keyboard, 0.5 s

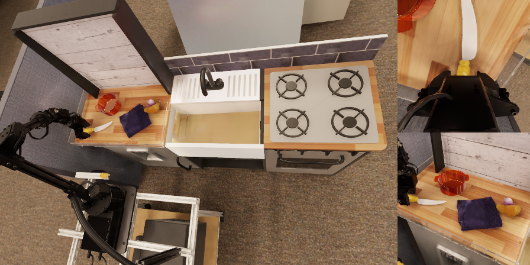R -656 684 314, -4 100 1, 27 2 -96, 40. Camera 700, -26 90 34, 96 28 0

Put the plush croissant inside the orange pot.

> d16 r35 w5 e4 j1 z11
